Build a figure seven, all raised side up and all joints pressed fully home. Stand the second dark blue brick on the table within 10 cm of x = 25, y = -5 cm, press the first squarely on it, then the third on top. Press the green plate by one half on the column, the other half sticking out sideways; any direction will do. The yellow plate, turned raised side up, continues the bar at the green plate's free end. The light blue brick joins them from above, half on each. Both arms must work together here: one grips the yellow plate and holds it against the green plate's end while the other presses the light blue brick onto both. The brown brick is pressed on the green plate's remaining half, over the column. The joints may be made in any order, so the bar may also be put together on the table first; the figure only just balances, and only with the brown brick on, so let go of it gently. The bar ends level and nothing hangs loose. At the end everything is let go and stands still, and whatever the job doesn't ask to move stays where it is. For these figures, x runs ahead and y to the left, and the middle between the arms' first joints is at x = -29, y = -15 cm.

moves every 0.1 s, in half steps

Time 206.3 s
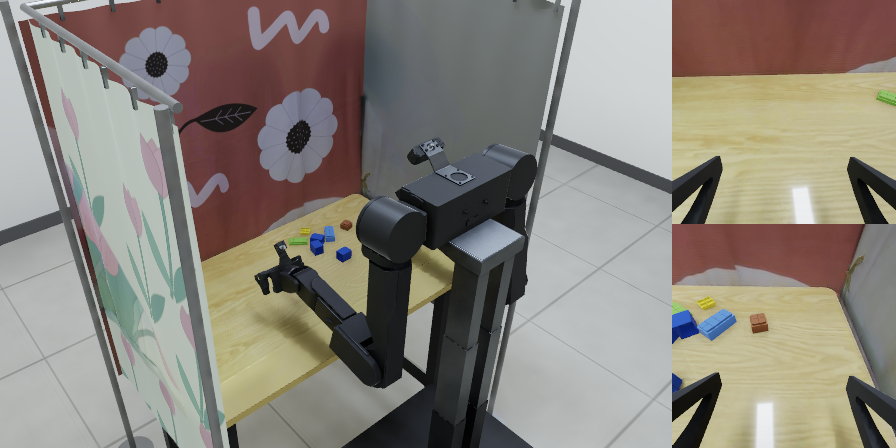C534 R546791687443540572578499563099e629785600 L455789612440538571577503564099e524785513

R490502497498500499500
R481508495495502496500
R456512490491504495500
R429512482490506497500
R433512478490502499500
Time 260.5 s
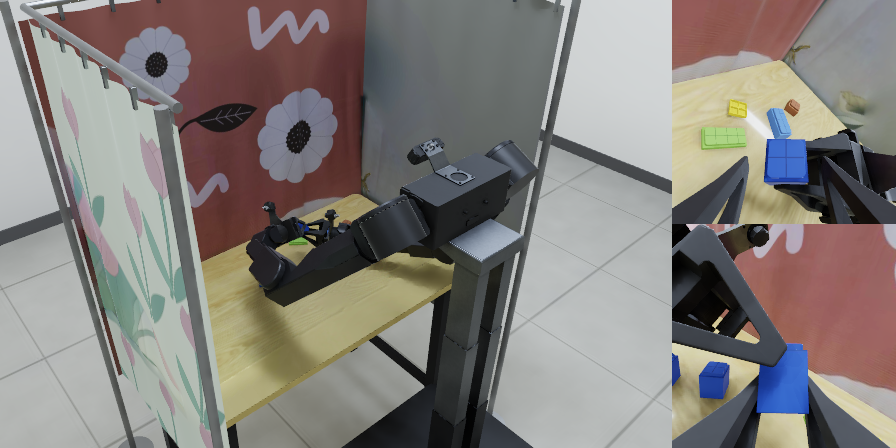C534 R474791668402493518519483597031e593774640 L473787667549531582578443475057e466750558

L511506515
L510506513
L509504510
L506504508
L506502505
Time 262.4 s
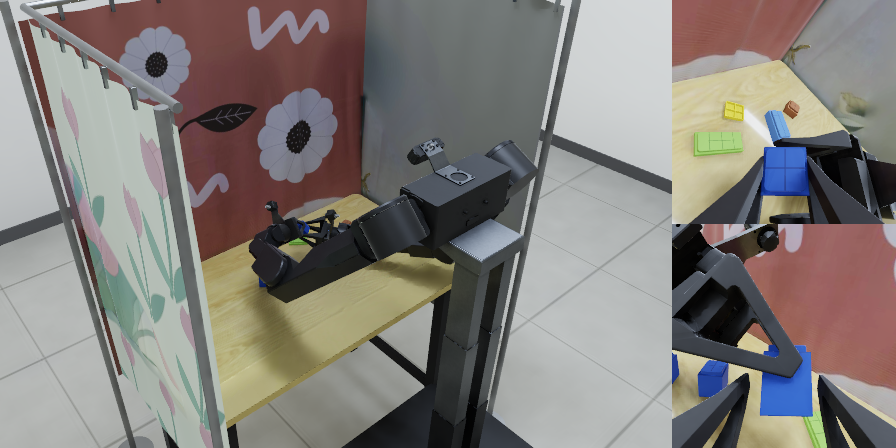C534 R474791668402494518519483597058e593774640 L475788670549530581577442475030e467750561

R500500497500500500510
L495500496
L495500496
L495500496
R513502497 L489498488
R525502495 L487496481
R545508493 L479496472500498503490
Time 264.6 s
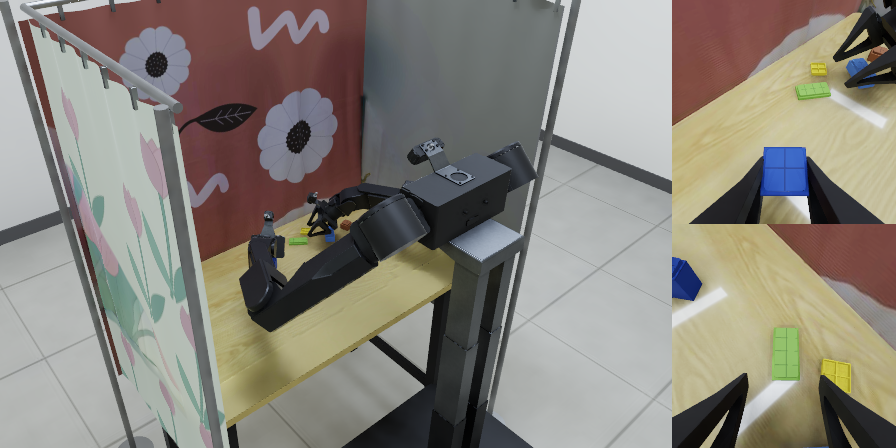C534 R480804686426567500495495600056e586755660 L454792650508555583600500491030e459748535

R492516506493498484500 L492524501
R494512508493498489500 L495522503
R492510504497500495500 L501510508
R491516498 L504504508
R491520492 L501502508
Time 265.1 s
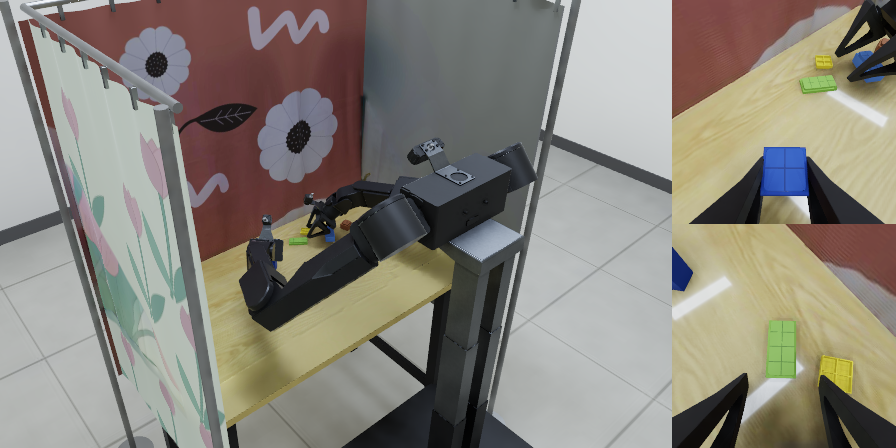C534 R479807687431572496493498600056e580751661 L453796649507556583600500492030e459748536

R489516494 L501504506
R490506497 L502502507
R493502496 L503502505
R494500495 L503500505
R494500495 L503500505
R494500495 L503502505
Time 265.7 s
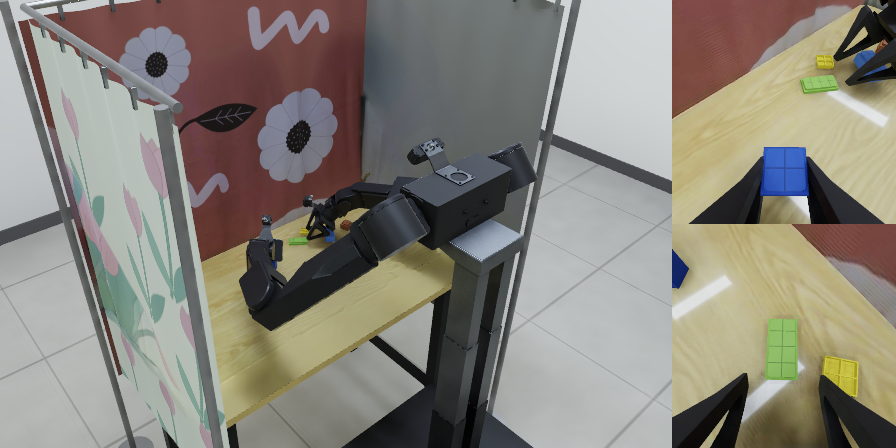C534 R479809687431573496493499600056e579750661 L452796650507556583600500492030e460748536

R494500495 L502500504
R494498495
R496498499
hold
hold
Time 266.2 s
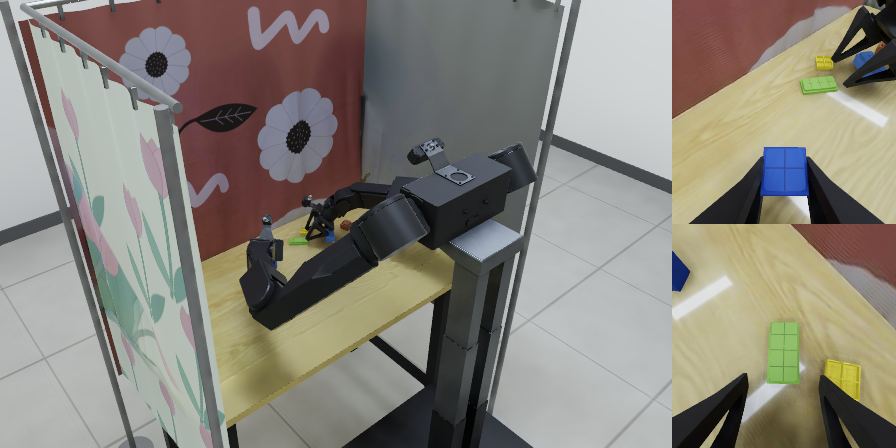C534 R478809687431573496493499600056e578750661 L453796650507556583600500491030e460749537

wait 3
R498502499 L500502500
R498504499
R497508497498500499500 L499504502
R496510499 L499506504502502501490
R493512499 L498508506
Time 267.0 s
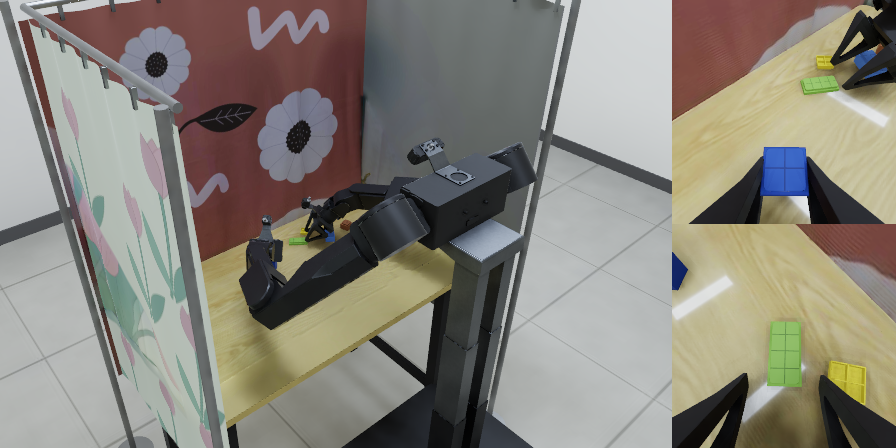C534 R477811687431573496493499600056e576749661 L452797651508555583600500491030e460748537

R493514499 L497508503
R494516501 L497506503
R494516501 L499506502
R497514500 L500504503
R500514500 L503502503
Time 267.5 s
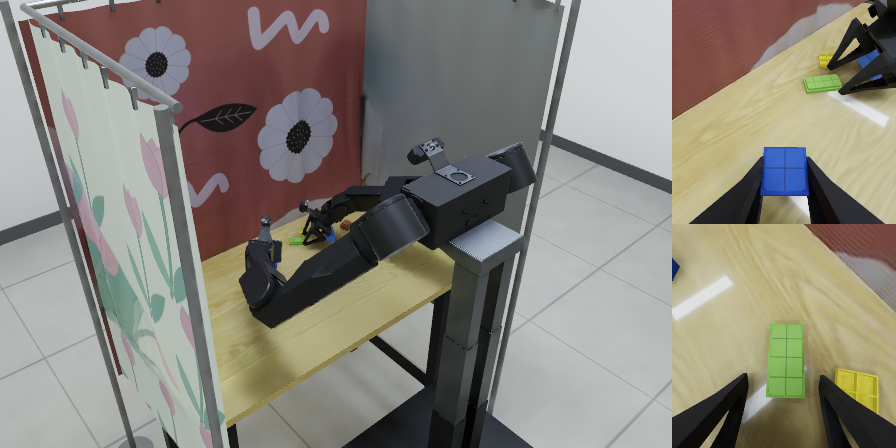C534 R475814686431573496493500600056e571746660 L452798651507556583600500491030e460748538

R502510501
R503508503 L502502501
R500504503 L502504501
L502506501
L502504501
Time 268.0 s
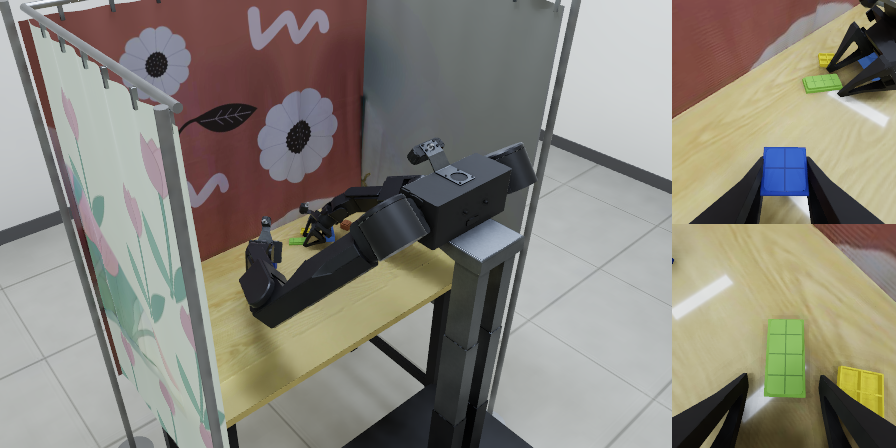C534 R476815686432573495493500600056e570745660 L452799651508555583600500491030e460749539

L502504501
hold
hold
L501504498
L501508496497500500490
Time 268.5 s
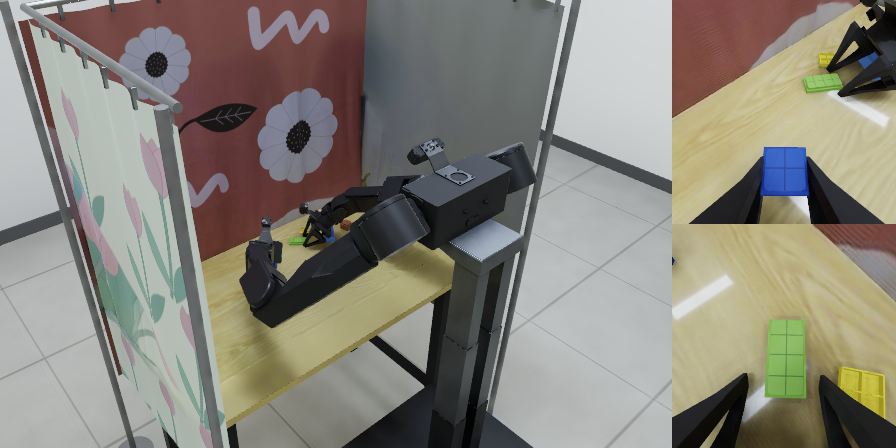C534 R475815686432573495493500600056e570745660 L452799651508555583600500491030e460749539

L502522488494500501490
L502532486493500499490
L502542478490500497490
L502554473487498497490
L500530482493498499490
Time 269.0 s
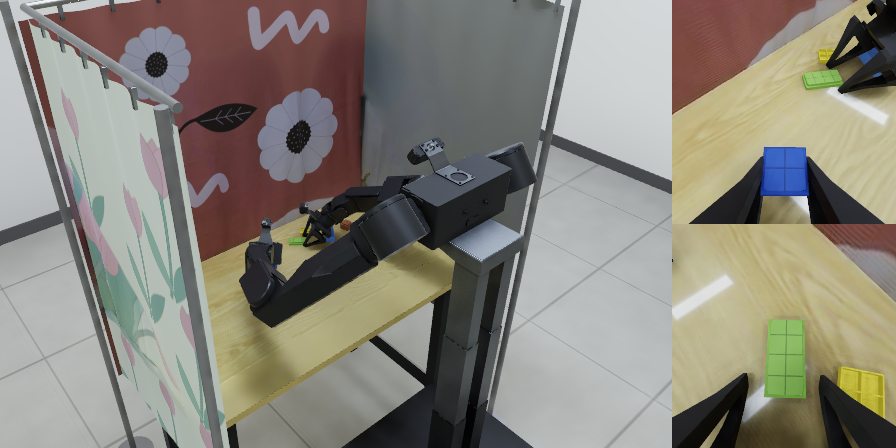C534 R475815686432573496493500600056e570745660 L452800651508556582599500490030e460749539

L502516491496498499490
L501530483493498499490
L502544476488498498490
L503544474488498498490
L504540477491498498490
L502538478491500498490
L503530484493500499490
L500524487496498499490
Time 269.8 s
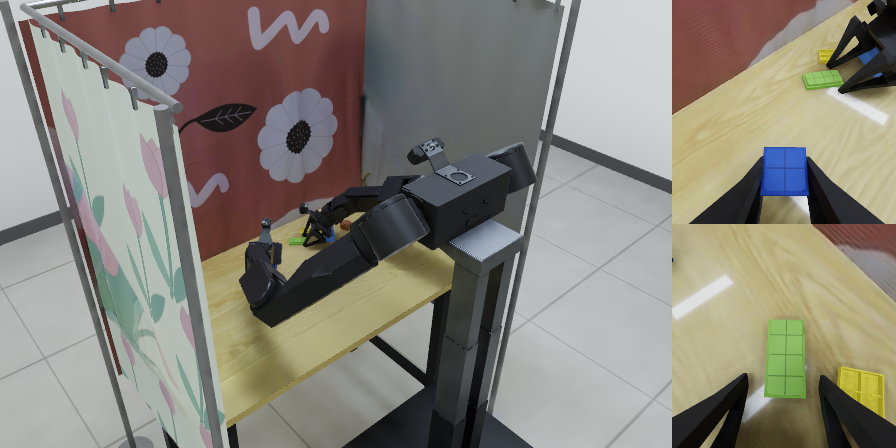C534 R475815686432573496493500600056e570745660 L452800651508556582599500490030e460749539

L502518491
L502514491497500500490
L503508497
L503504497500500500490
L503502500
L503502500
L504502498
L504502498
L504502498
L503504500
L503504497
L504502498
L504502498
L501504498
L501504498
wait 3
R500500500498500499460 L500500500501500498540
R500500500498500499460 L502500501501500498540
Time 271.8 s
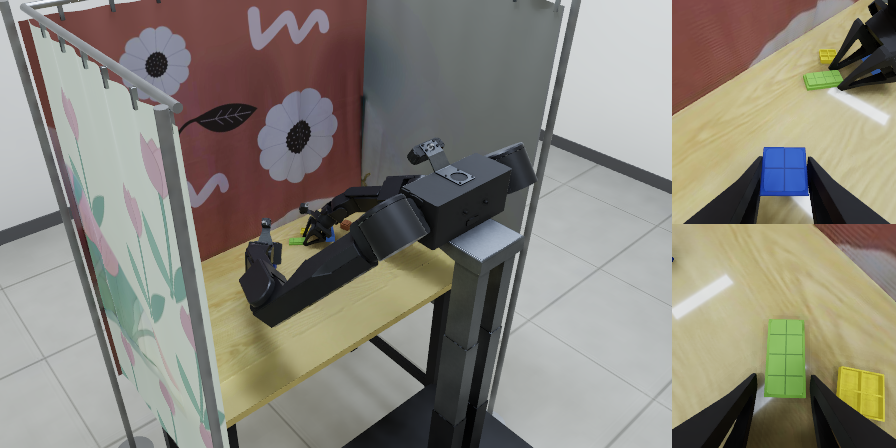C534 R476815686432573495493500600041e570745660 L451800651508556583600501490034e460749539

R500500500500500500460 L500500500500500500540
R502502501500500500470 L500500500500500500520
R503504500500500500470 L498500499500500500506
R503504500501500498470
R503504500
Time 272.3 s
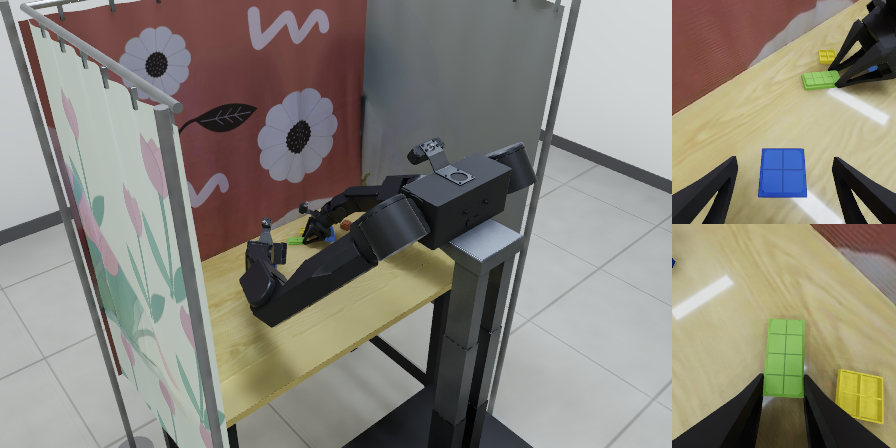C534 R475815686432573495493500600030e569745660 L452800651508556583599501490074e460749540

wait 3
L498494496
L496488492
R502482501 L494470482
R502464501 L493456471
R503456487498498506490 L485456464
R522464489 L485464464
